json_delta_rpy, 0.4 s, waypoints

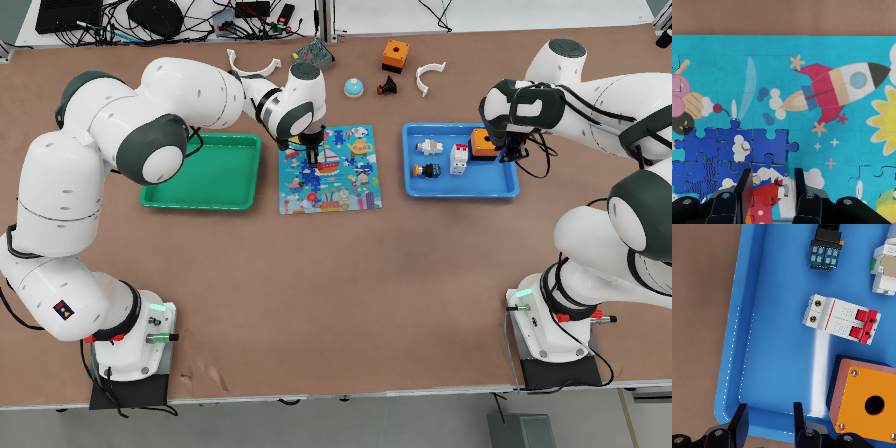R 370 -449 152, 0 0 -100, 99 14 0, 36. L 458 65 23, -2 1 -100, 100 4 -2, 34. Camera -233 9 1076, 41 0 -91, -4 -100 -1

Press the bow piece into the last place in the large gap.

{"right": {"position": {"x": 0.1, "y": -0.2, "z": 0.0}, "rotation": {"roll": 0.0, "pitch": 0.0, "yaw": 0.1}}, "left": {"position": {"x": 3.6, "y": 0.5, "z": 22.1}, "rotation": {"roll": -0.5, "pitch": -1.0, "yaw": -0.4}, "grip": 0.39}}
